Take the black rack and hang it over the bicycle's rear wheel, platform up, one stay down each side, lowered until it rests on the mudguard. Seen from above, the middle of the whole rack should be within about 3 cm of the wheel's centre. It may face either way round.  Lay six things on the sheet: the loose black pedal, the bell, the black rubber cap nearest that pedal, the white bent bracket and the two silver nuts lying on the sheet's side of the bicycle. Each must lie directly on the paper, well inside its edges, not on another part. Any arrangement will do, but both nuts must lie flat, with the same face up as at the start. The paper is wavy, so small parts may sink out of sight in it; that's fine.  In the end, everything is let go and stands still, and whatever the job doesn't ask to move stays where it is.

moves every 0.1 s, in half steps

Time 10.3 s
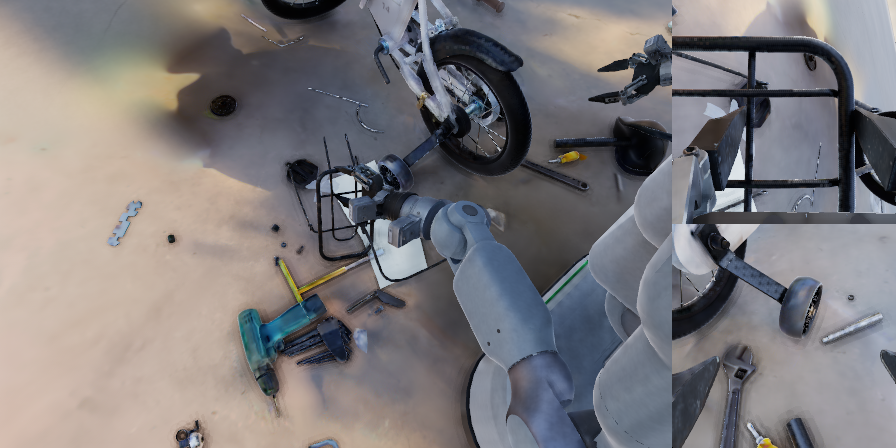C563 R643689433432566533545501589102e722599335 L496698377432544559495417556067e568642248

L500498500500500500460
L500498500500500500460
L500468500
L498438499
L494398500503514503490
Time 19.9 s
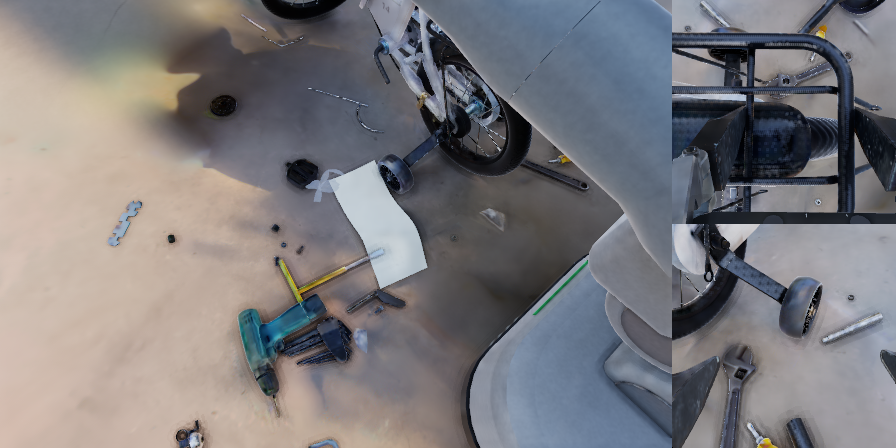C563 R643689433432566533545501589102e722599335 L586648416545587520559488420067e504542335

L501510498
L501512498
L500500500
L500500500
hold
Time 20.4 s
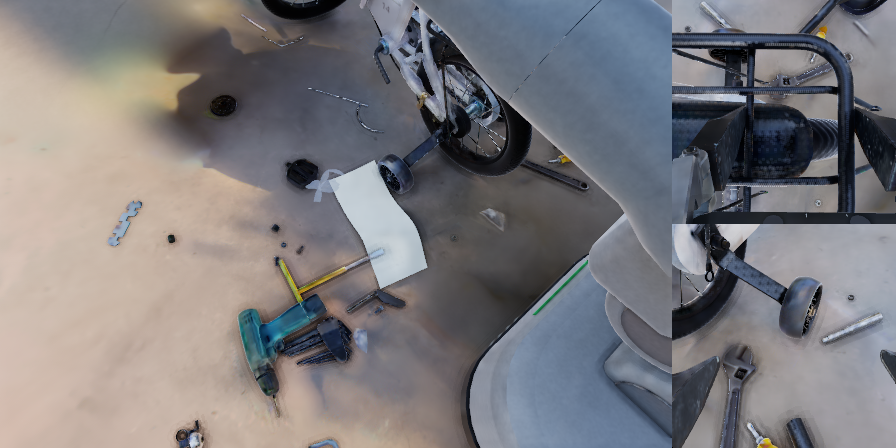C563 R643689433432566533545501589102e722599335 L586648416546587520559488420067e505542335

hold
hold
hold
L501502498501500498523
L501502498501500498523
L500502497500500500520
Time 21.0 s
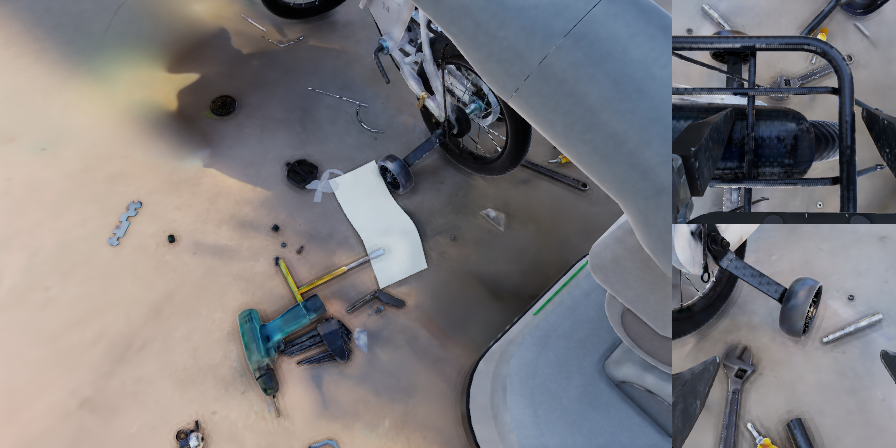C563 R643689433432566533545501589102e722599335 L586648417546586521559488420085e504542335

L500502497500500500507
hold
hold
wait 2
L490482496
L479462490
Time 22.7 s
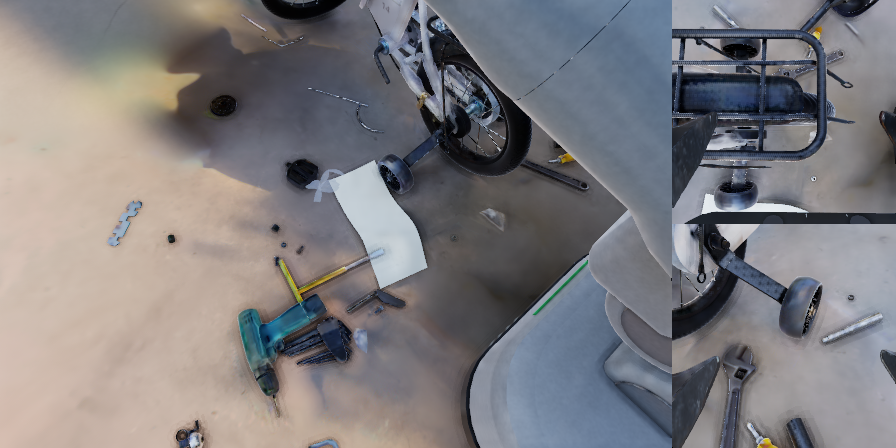C563 R643689433432566533545501589102e722599335 L575629412546586521559487420101e499529323

hold
hold
L474514491502490501500
L450528481500478503500
L440536472500474503500
L451534471499478502500e482490463
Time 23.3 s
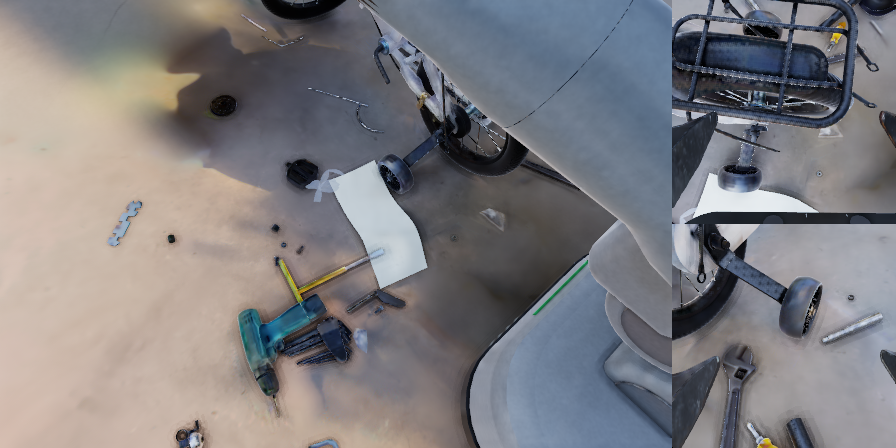C563 R643689433432566533545501589102e722599335 L565634409541587528571489430101e494530316

L457532470499480502500e489482470
L452528477500480503500
L452528477500480503500
L455528479500480503500e490494472
L459530477500480500500e491490477
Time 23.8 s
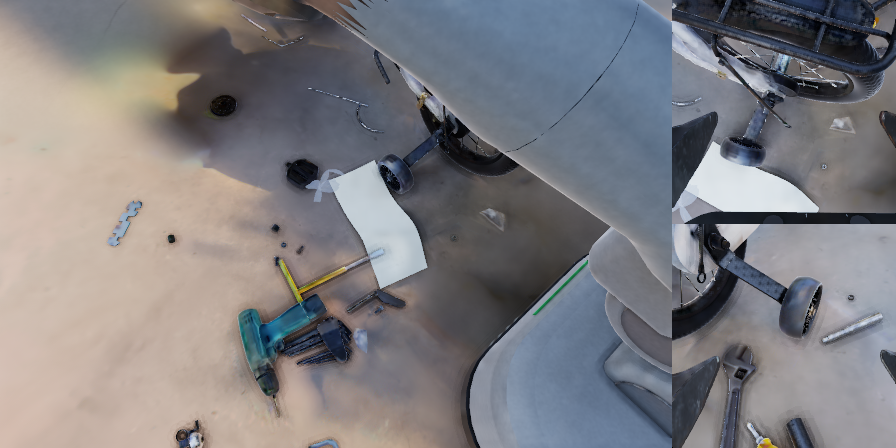C563 R643689433432566533545501589102e722599335 L554641404533587536583491444101e490529309

L452528477499480502500
L450528475500480503500
L455528479500480503500
L457532479499480502500
L458534482500478500500
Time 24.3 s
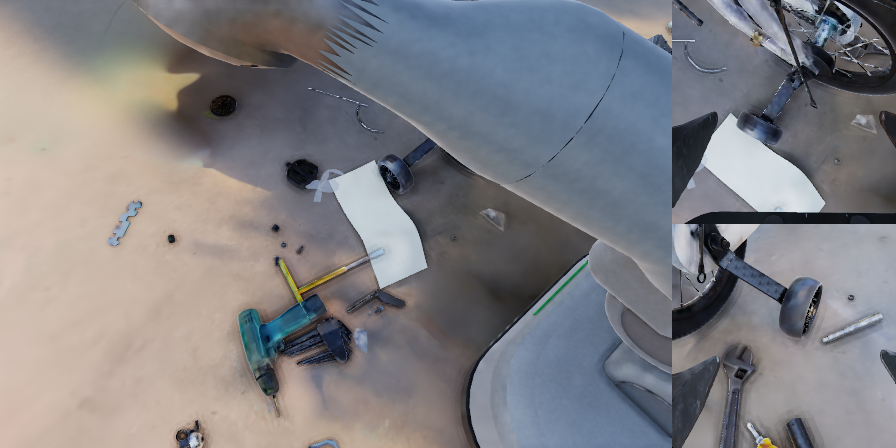C563 R643689433432566533545501589102e722599335 L541648400524588542592494461101e487530302

L456534480500478500500
L458538482499478502500e490516484
L458538485500478503500
L459540486500478503500
L459540486500478500500
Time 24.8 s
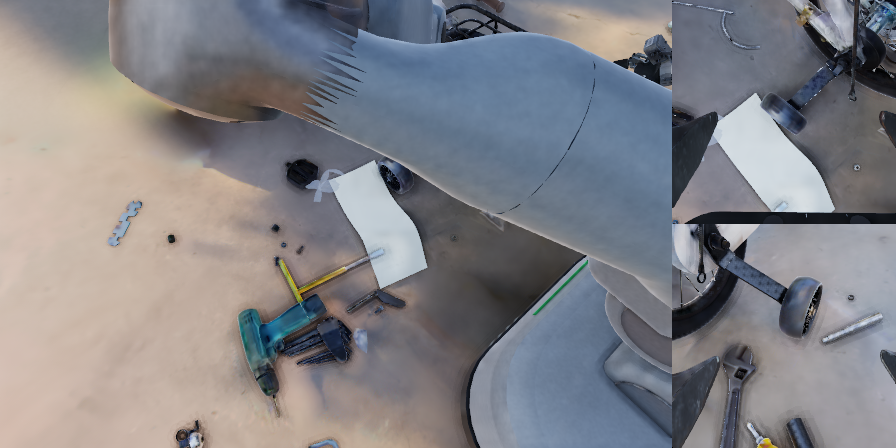C563 R643689433432566533545501589102e722599335 L529657397513588546598496480101e484536298

L459542489500478500500
L458544490499478502500
L458544493499478502500
L456544496500476503500e488544492
L457548497500476503500e490548494
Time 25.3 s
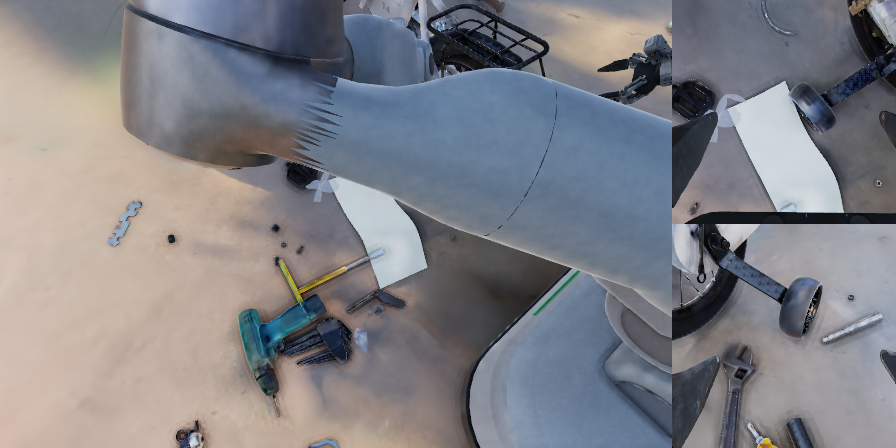C563 R643689433432566533545501589102e722599335 L519668395502588548600498500101e482544297

L463548500500478500500
L463546503502478501500
L462546504500478503500
L468550504499478502500
L465548510502478501500
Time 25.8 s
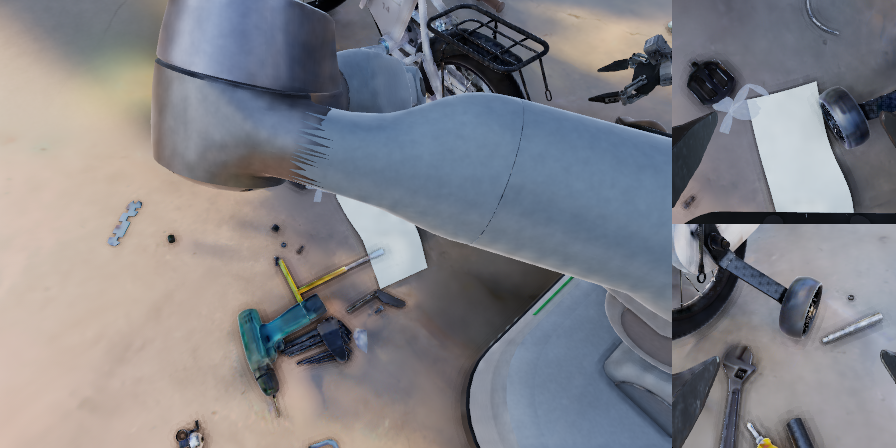C563 R643689433432566533545501589102e722599335 L510679396492587548598499519101e481554299

L467550508500478503500e501554508
L467552508500478503500e503556508
L471550509502480501500
L467550508500480503500
L465550510500478503500
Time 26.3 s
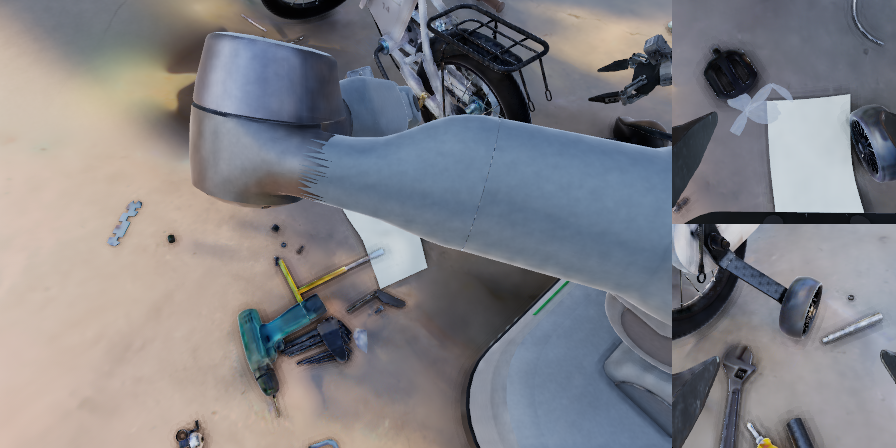C563 R643689433432566533545501589102e722599335 L502692398481587546593501537101e483566303

L468550509500478503500
L467552508500478503500
L467550508500478503500e513556509
L464550508500478503500e515558507
L467552508502478501500
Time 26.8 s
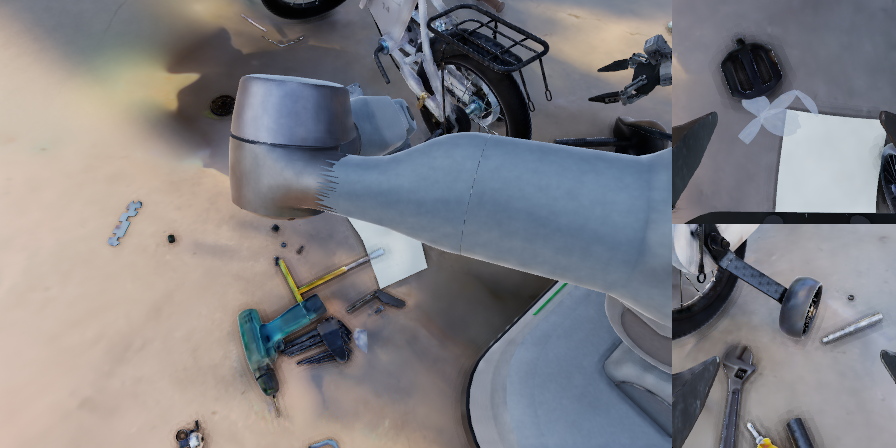C563 R643689433432566533545501589102e722599335 L495704401471586542584502554101e487578307

L467550508502478501500
L465550507500478503500
L464550508500478503500
L464550508500478503500
L464546505500478503500
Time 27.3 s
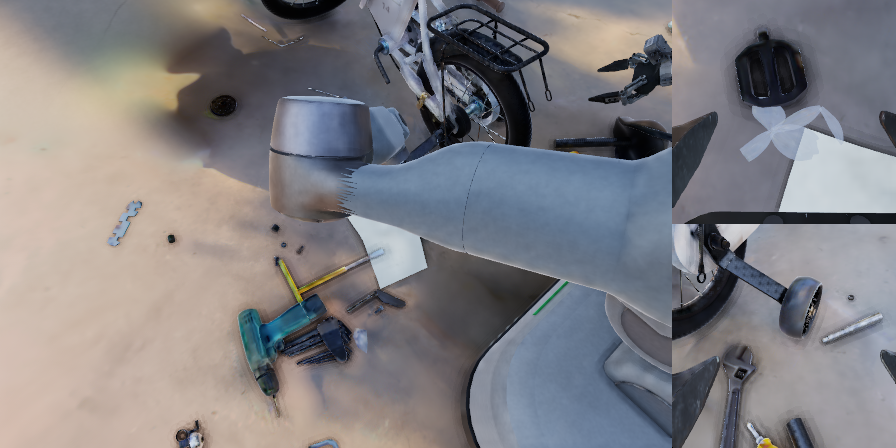C563 R643689433432566533545501589102e722599335 L487717403463585537573502569101e493590312

L469538505500482503500e526546507
L473532503500486503500e521540503
L486520498499490502500
L489516498499492502500
L487514502500492500500
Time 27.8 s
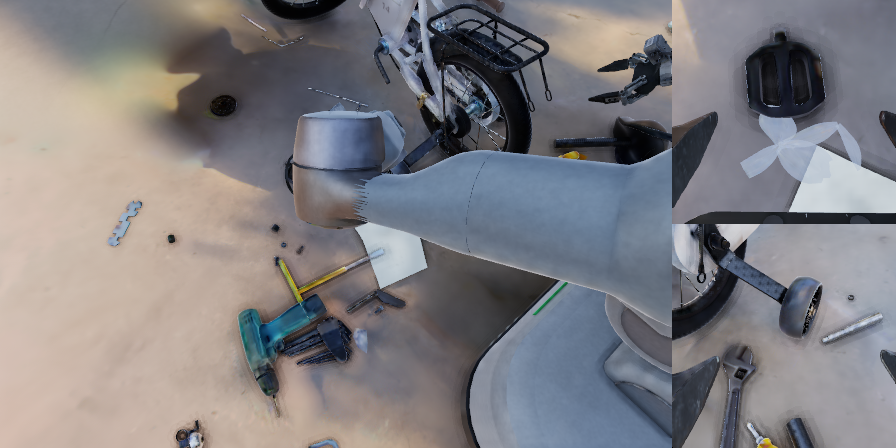C563 R643689433432566533545501589102e722599335 L483723404458585533566504575101e497597314

L487516499500492500500
L489514501500494500500
L490514502500494500500
L490514502500494500500e513522498
L492514501500494500500e514524496
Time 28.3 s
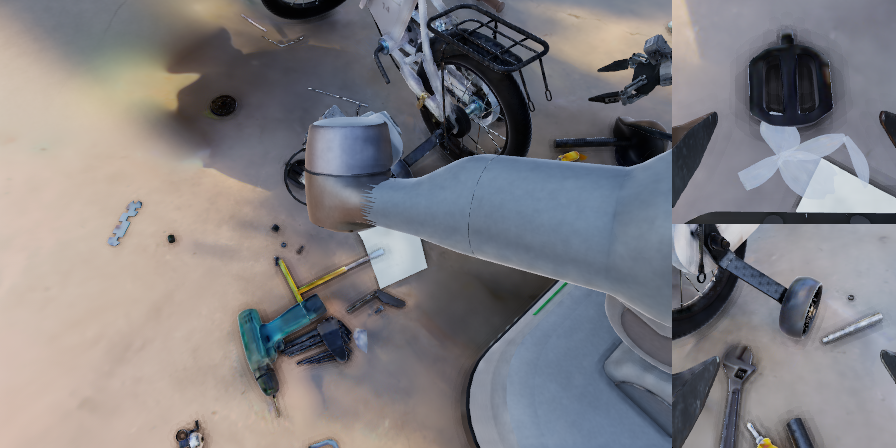C563 R643689433432566533545501589102e722599335 L481726405457585531562503578101e500601315

L494510498
L497504497
hold
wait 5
L489520506
L480540514
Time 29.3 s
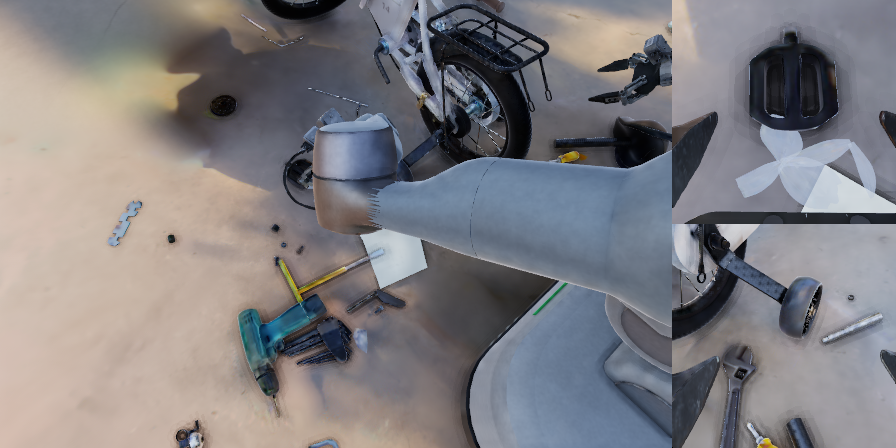C563 R643689433432566533545501589102e722599335 L480729406456585530561503579101e503603316

L477542512
L475534507
L478524507
L485518505e524524503
L488514505e521522500
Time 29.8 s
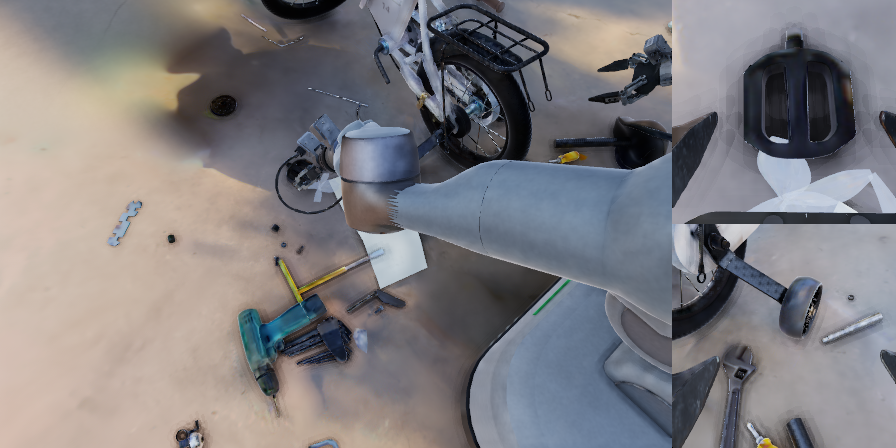C563 R643689433432566533545501589102e722599335 L475736409456585530561504579101e510610319

L492516506
L491516508
L489516506
L492510501500498503460
L496502499502498501460
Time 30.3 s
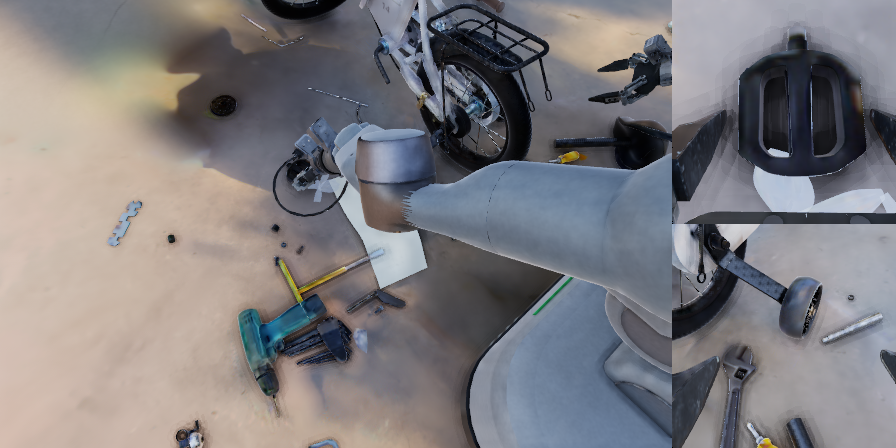C563 R643689433432566533545501589102e722599335 L474740410455584530560504580082e515613321

L500500500500500500460
L500500500500500500460
L499500502500500500460
L499500502500500500460
L501474498
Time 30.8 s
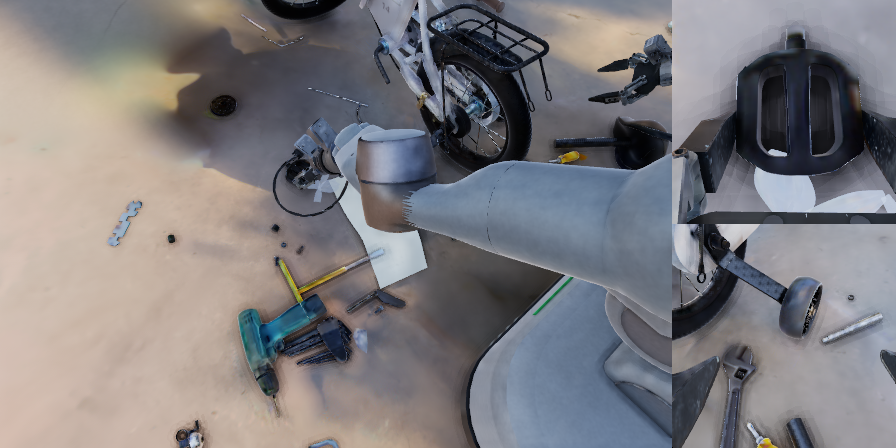C563 R643689433432566533545501589102e722599335 L474739409455584529560504580073e514612320

L505448497
L532428488
L563426476e430468440
L590436467501506496490e446480434
L592440464502504494490
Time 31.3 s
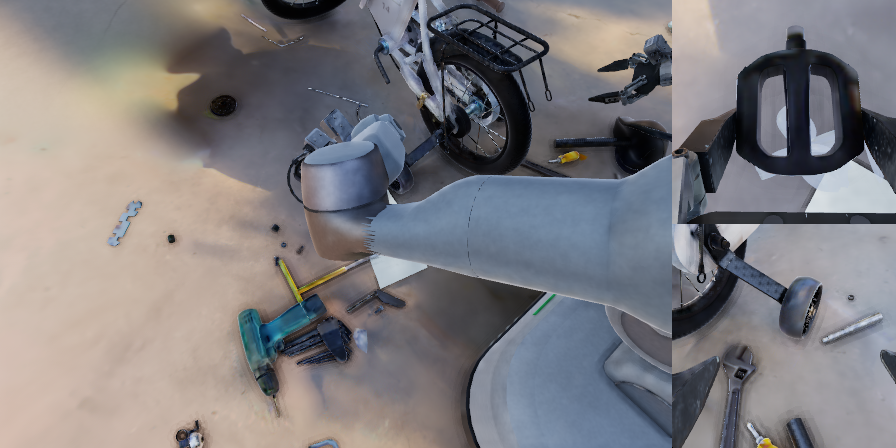C563 R643689433432566533545501589102e722599335 L482724400454584529560505580073e500605308

L560464483
L526486504
L502494504
L497496503
L497496503
L497496503
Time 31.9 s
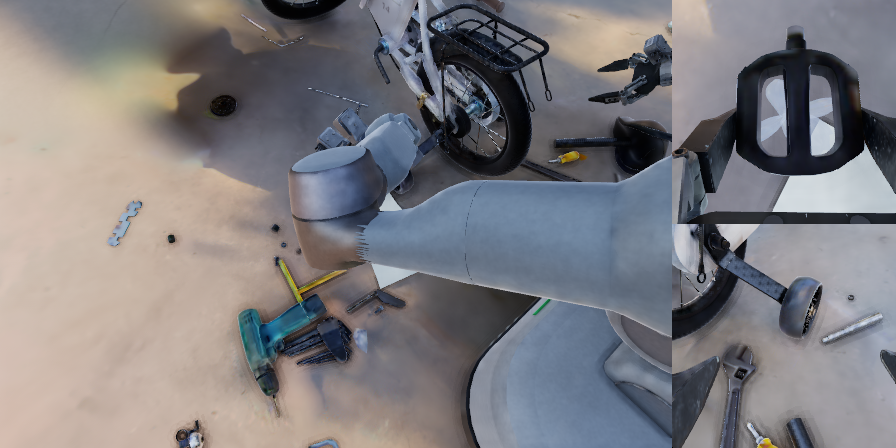C563 R643689433432566533545501589102e722599335 L488721399456585530561504579073e497604305

L499496502
hold
hold
hold
L509502492500508500490
L520504486500516500490
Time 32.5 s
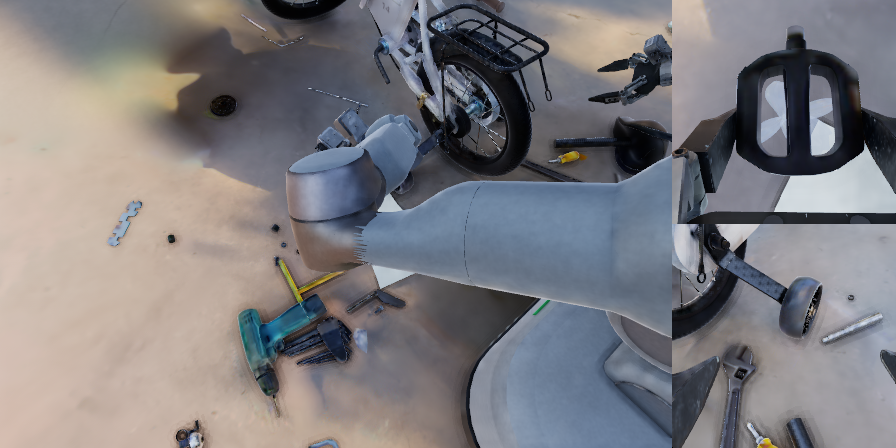C563 R643689433432566533545501589102e722599335 L488720399456584532564504577073e496603304

L536510473498526499490
L547510470498532499490
L551512465498534499490
L553510466500536497490
L551510465500534497490e484496460
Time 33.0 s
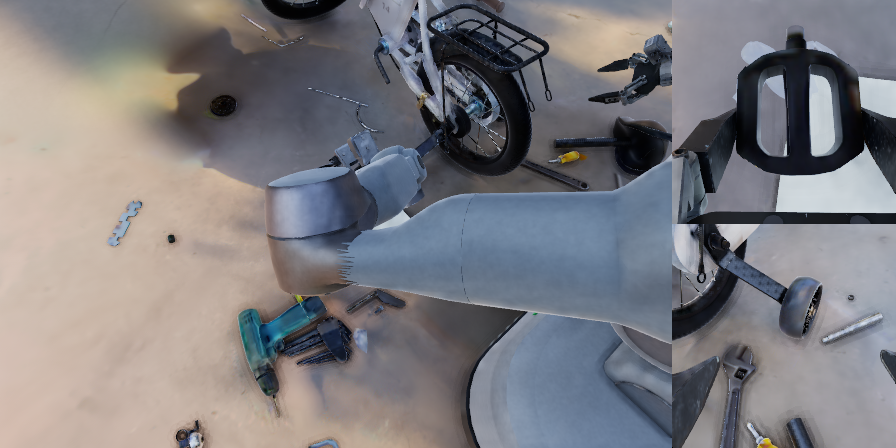C563 R643689433432566533545501589102e722599335 L499722391468584543583504555073e491599296

L547510464500534500490e489498461
L553514464498534499490
L555514461497534497490
L550510464498534499490
L546510466500532500490
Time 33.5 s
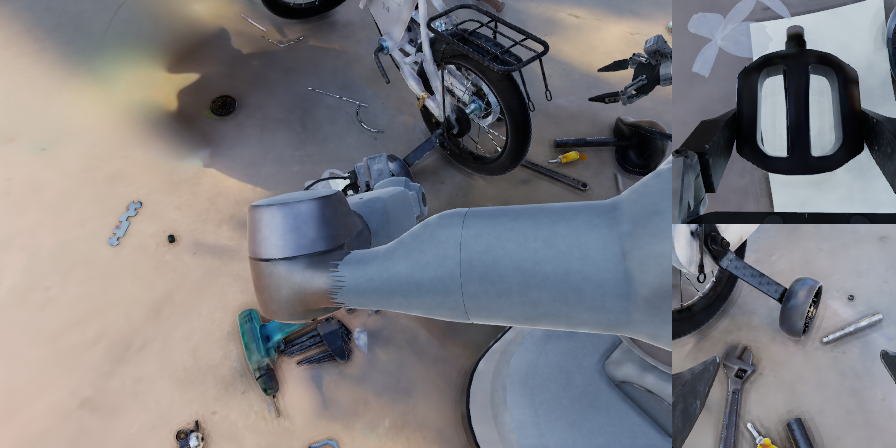C563 R643689433432566533545501589102e722599335 L511725383482584551596504527073e488597289

L547512464498532499490
L547512464498534499490e493496478
L544510464498534499490e494496476
L547514461498532499490
L547522464498530499490
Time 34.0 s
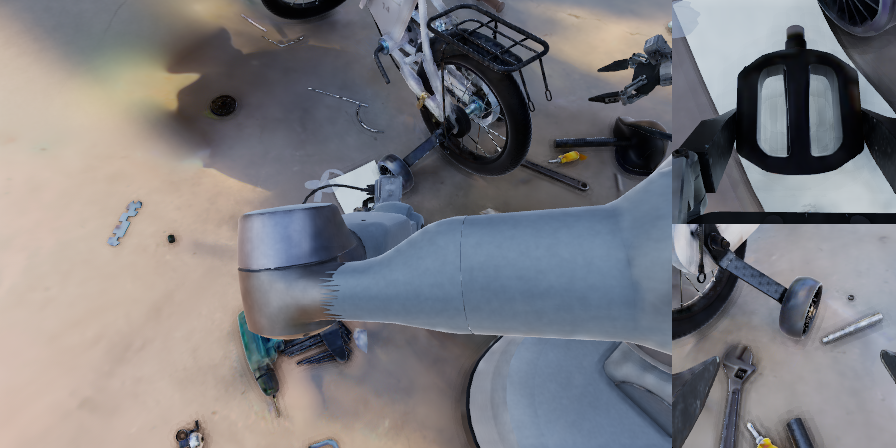C563 R643689433432566533545501589102e722599335 L523728374499584554600504496073e487596286

L539530467498528499490
L521542479500518500490
L513550488500510500490
L508544491
L501532496
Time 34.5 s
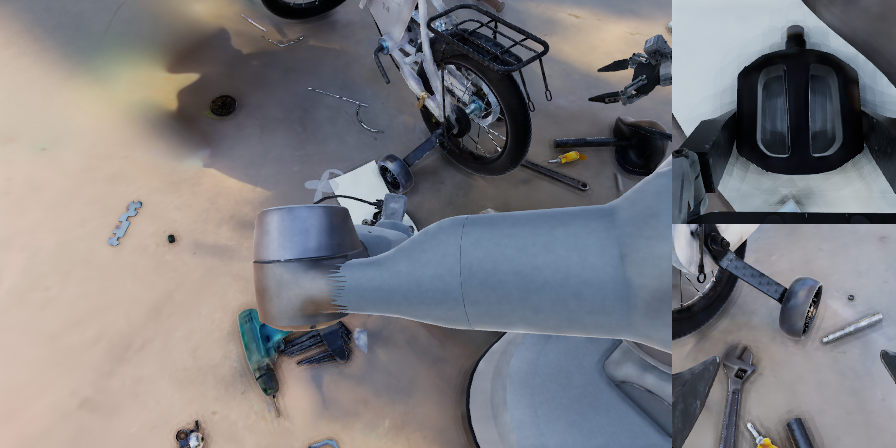C563 R643689433432566533545501589102e722599335 L527737370506584554599504484073e489599288

L500518497499500502514e508516494
L503508497498500499512e502510491
L501476498498500499509
L498450499
L485430503501500498485
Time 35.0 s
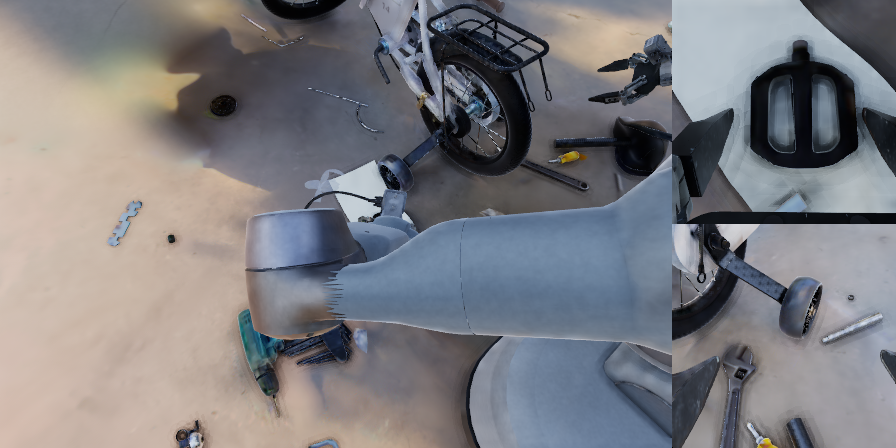C563 R643689433432566533545501589102e722599335 L526731370506584553599504483081e487596285

L470426501501500498485
L443434498500500500465
L439440500498500499473e479456450
L459468499500500500483e490480465
L490488505501500498495
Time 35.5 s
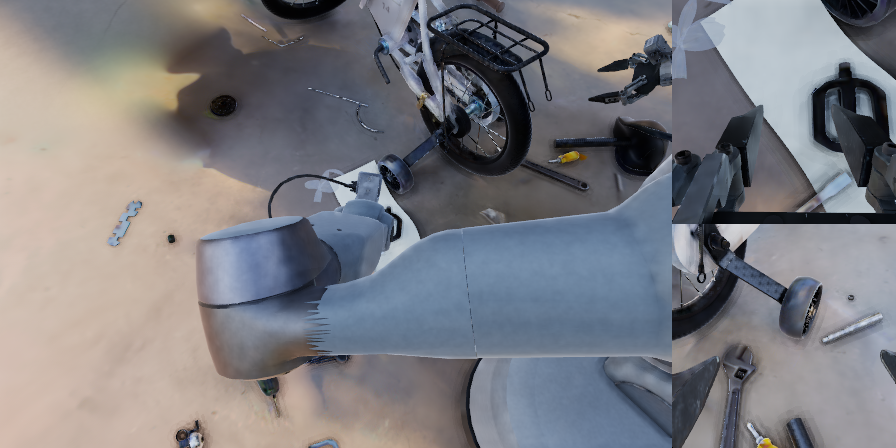C563 R643689433432566533545501589102e722599335 L514718370505584554599504484045e482586276

L508500499
L504502498
L504502498
L505504497
L504502498
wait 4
L494504500499498502500e502502501
L476510500496490502500e500502506
L448514505493482502500e501500511
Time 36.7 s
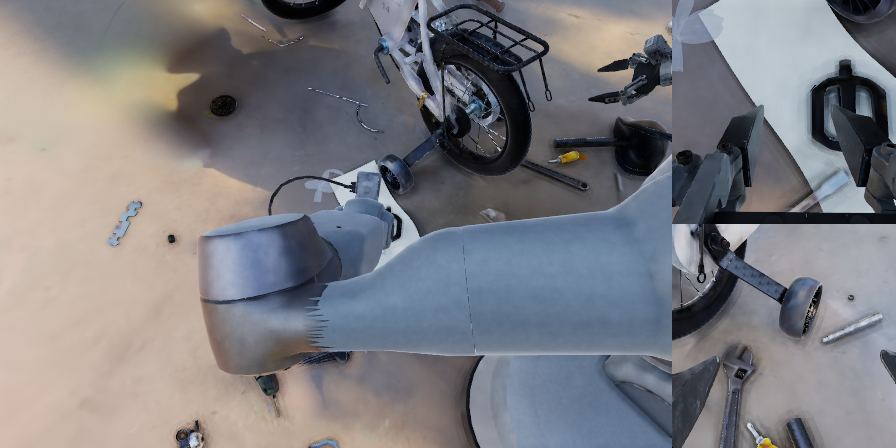C563 R643689433432566533545501589102e722599335 L512720370504586551599503488045e482586278

L421520506490474505500e501500517
L398520507486468507500e502500523
L390522505485462505500e502500525
L380518504485458505500e502500528
L382516498483456504500e504500530
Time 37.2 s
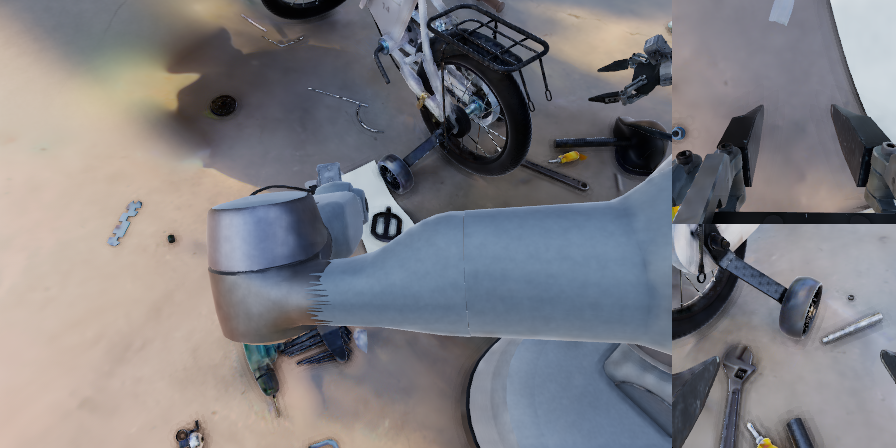C563 R643689433432566533545501589102e722599335 L489727369488592536598505521045e483587284

L386508497483452501500e504500532
L396504495484452500500e505500534
L406498495486454498500e505500534
L422494496485456495500e507498535
L435490502488458492500e508498533
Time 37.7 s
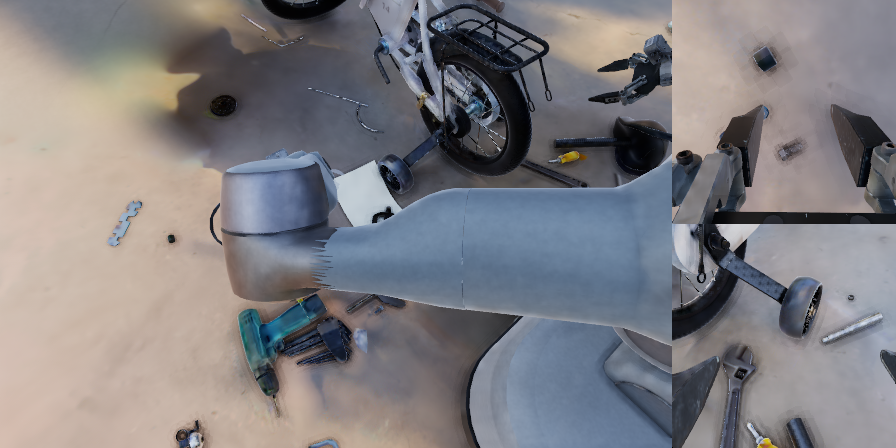C563 R643689433432566533545501589102e722599335 L469728366482597514581506559045e484587292

L448486505491460492500e508498531
L458484506494466492500e506498527
L472484510494472492500e506498524
L477486512495476493500e506500521
L484488512500482494500e504498514
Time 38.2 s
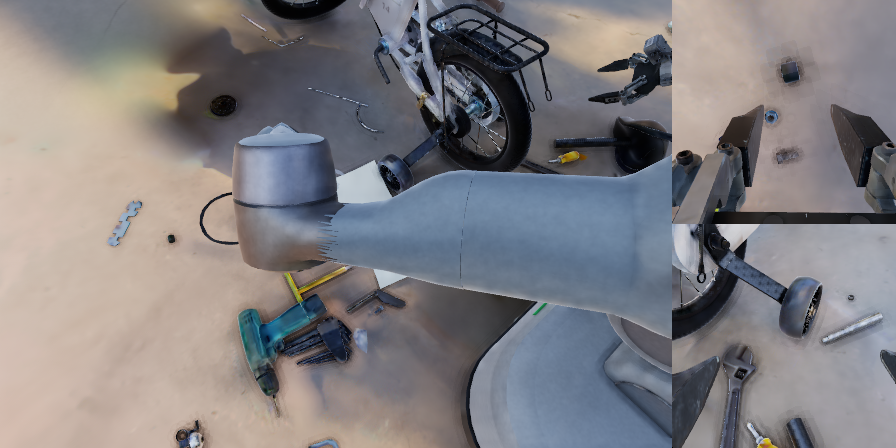C563 R643689433432566533545501589102e722599335 L463726368489599504563503578045e486587298

L485490505500490497500e500498506
L489494501e500498503
L495496503
L495498503
L495498503
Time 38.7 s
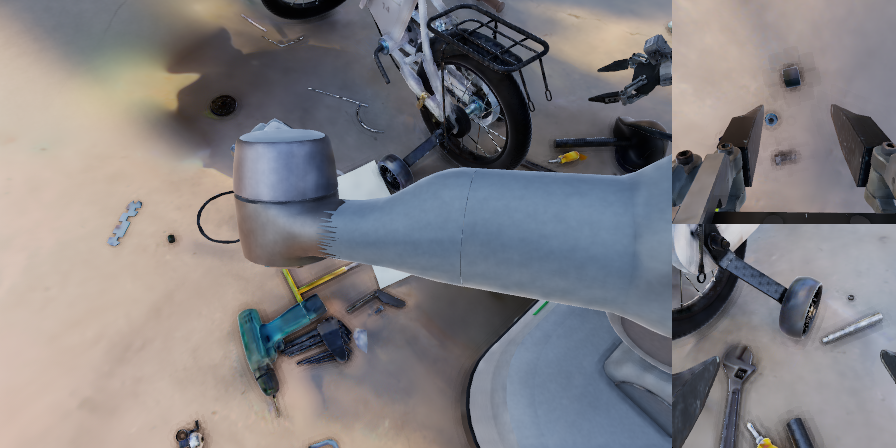C563 R643689433432566533545501589102e722599335 L462725368490599504560503580045e486587299

L494498500
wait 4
L496510502500488500500
L495520503500476500500
L495536503500474500500
L492548503499474502500
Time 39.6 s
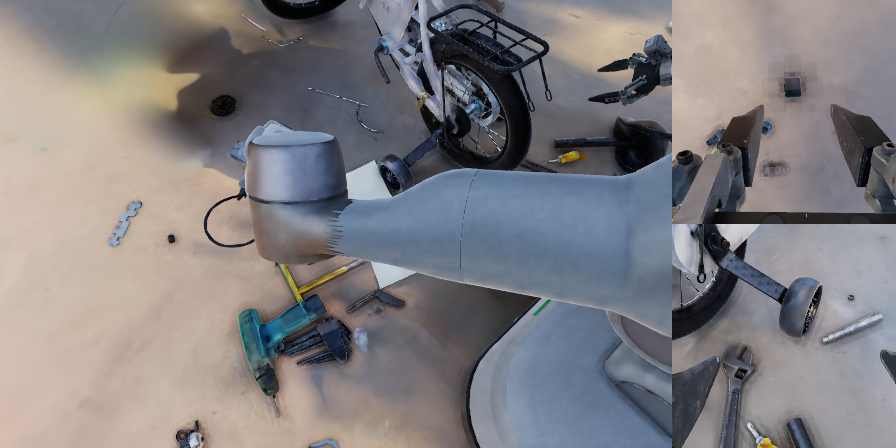C563 R643689433432566533545501589102e722599335 L461729369490599502547503588045e489591302

L492544501499482502500
L493536499500492500500e523542507
L493528499e518534500
L498526499
L502522501
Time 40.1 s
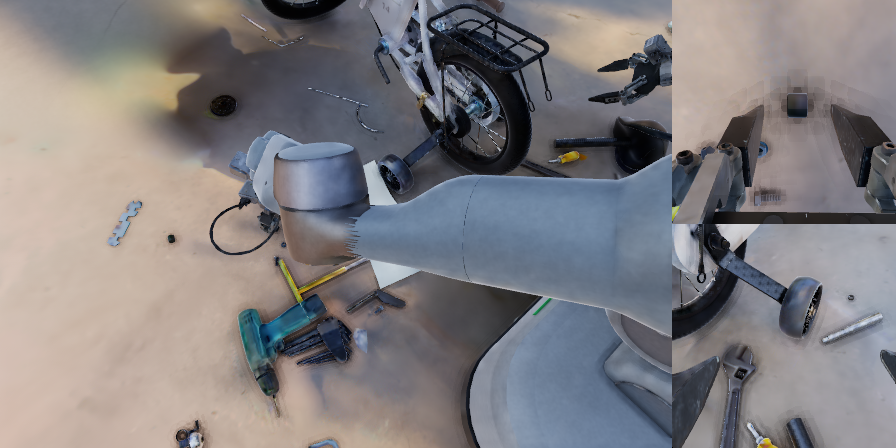C563 R643689433432566533545501589102e722599335 L459737370489599501542503591045e494600305

L498522499
L498514499500500500460
L501508498500500500460
L501504498500500500468
L504504498500500500487
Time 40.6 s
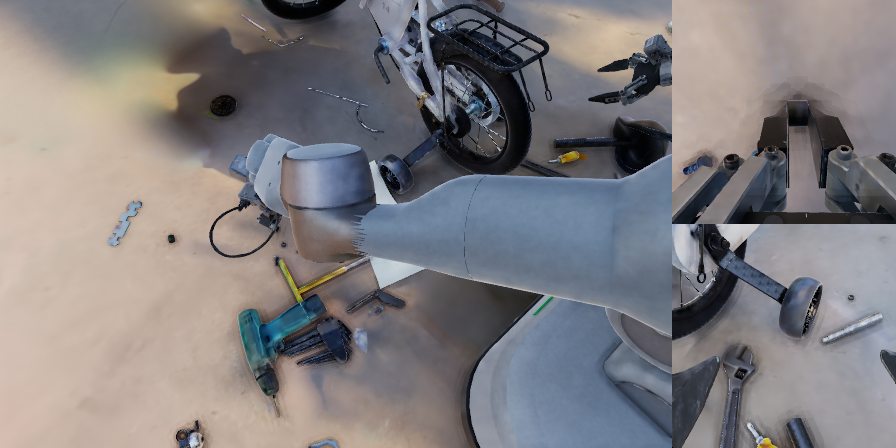C563 R643689433432566533545501589102e722599335 L458739370489599502542503591013e496601306

L504502498500500500488
L504502498500500500488
L503502497
L504476498
L508450499
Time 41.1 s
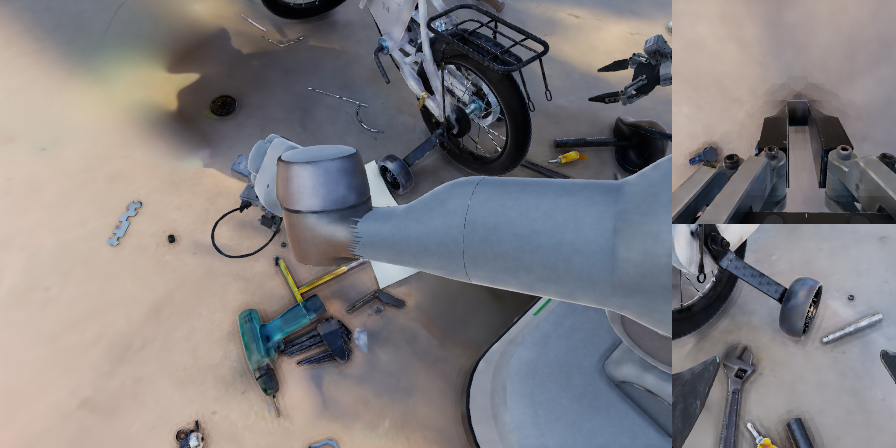C563 R643689433432566533545501589102e722599335 L459737368489599500542504591013e494599304

L535430515
L570428523
L598434527e477478462
L600436526e485488466
L564462521
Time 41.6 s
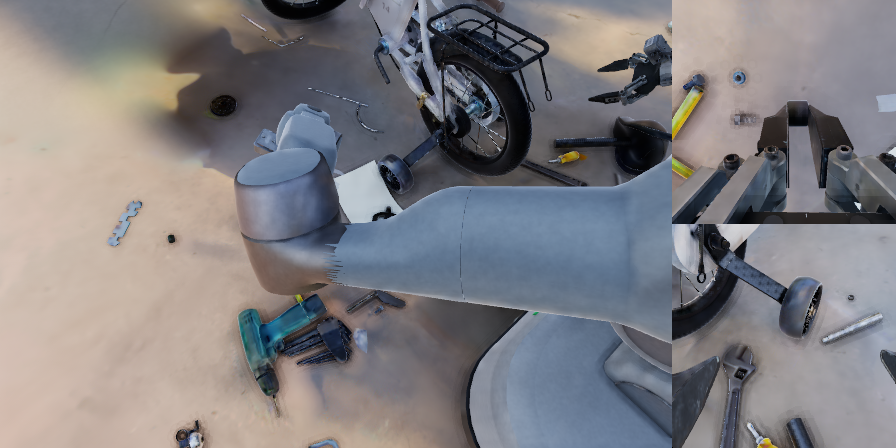C563 R643689433432566533545501589102e722599335 L475721371489599501542504591013e487592295

L526488512
L497496503
L496496502
L496496502
L496496502
L497496503
hold
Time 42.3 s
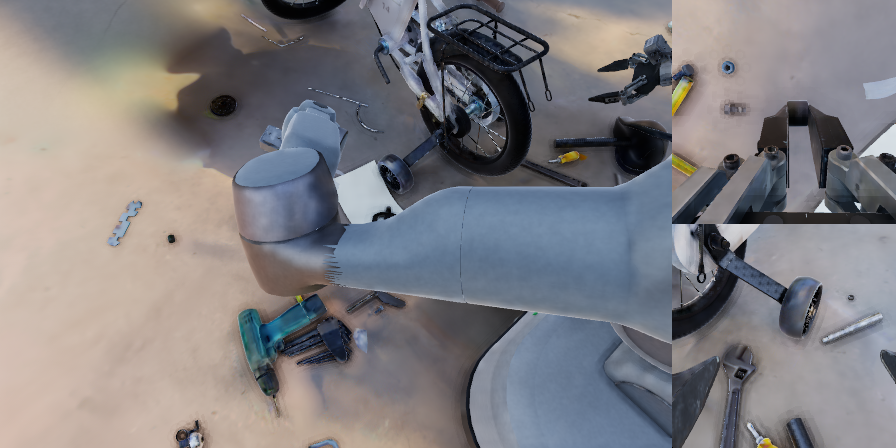C563 R643689433432566533545501589102e722599335 L476720372489599502542503591013e487592295

hold
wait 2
L529506506500502500490
L557512510500504500490
L576518513498508499490
L579520510498508499490
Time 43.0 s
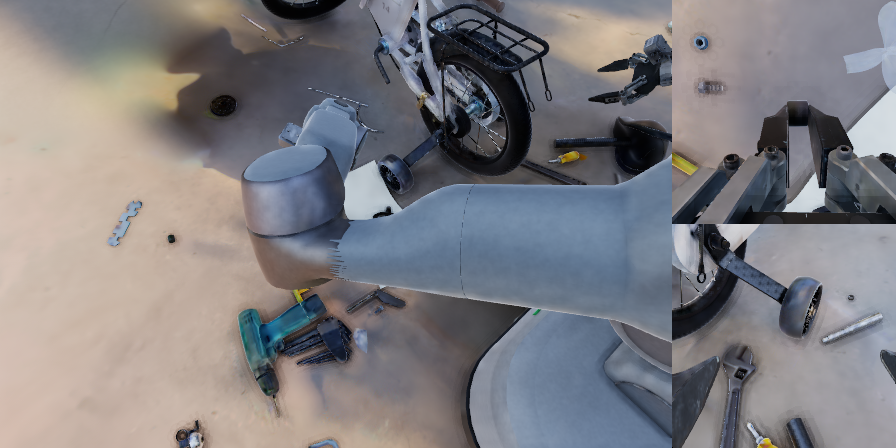C563 R643689433432566533545501589102e722599335 L486722375488599502544503590013e488594297

L574520509498506499490e516530509
L577520509498506499490e519532509
L579520513501506498490
L578518514501506498490
L576520510498506499490
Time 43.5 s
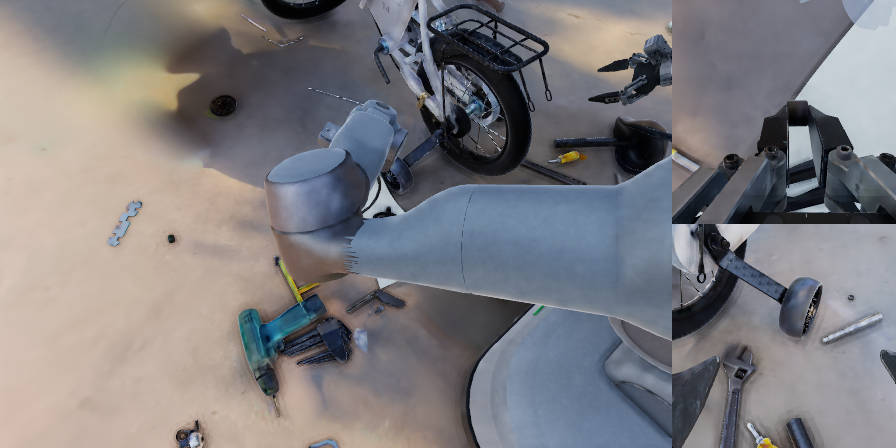C563 R643689433432566533545501589102e722599335 L504726378489599503548503588013e493600301

L564528505498506499490
L551534505
L530546499
L518552500500502500490
L505544494
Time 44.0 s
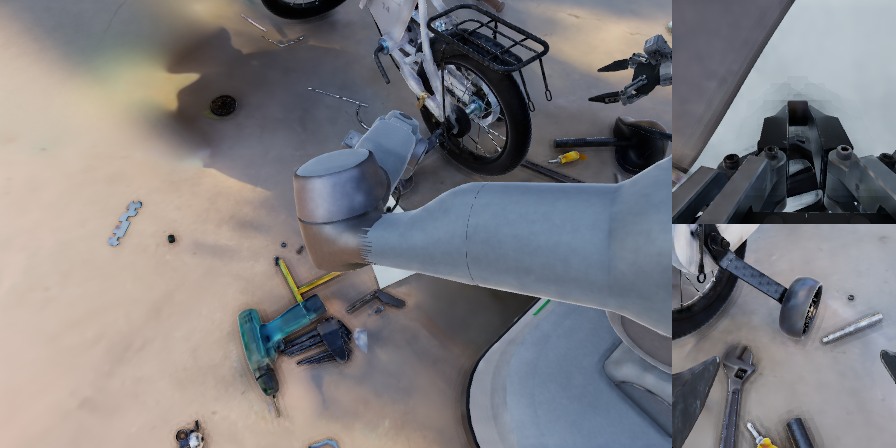C563 R643689433432566533545501589102e722599335 L514735380489599503550503586013e499605306

L500532494
L498518499499500502514
L501508498500502500512
L503478497500502500509
L501452496
